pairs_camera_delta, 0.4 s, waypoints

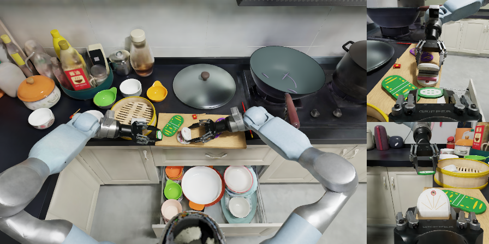R 25 56 991, -93 24 26, -5 -82 58, 66. L -105 55 950, 88 14 46, 17 80 -57, 50. Camera 891, 0 -58 -82

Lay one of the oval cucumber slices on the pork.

R: position x=+0 y=+0 z=+0 grip=-41 | L: position x=+49 y=-8 z=+19 rotation rx=+0.4 ry=+3.3 rz=+3.9 grip=-42
